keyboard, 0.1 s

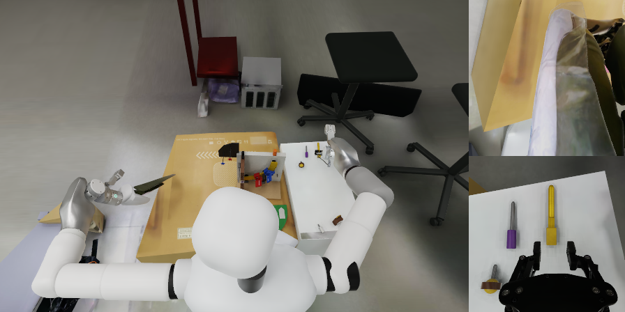R 423 1188 828, 8 81 59, 99 -1 -12, 33. L -406 1137 527, 47 86 21, 83 -51 23, 70. Camera 1250, -1 83 56, 100 1 0

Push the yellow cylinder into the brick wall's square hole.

-
